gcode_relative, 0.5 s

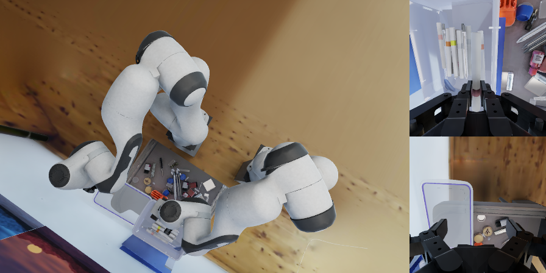R 347 -400 225, 0 0 -100, -100 1 0, 85. L 381 -48 142, 27 8 -96, -96 4 -26, 12. Camera 139 -35 1259, -14 -8 -99, -49 87 0

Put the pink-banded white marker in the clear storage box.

T1 G91 G1 X0.0 Y0.0 Z0.0 A0.0 B0.0 C0.0 S85.0
T2 G91 G1 X47.7 Y-5.6 Z-22.2 A-0.8 B6.7 C0.4 S0.5
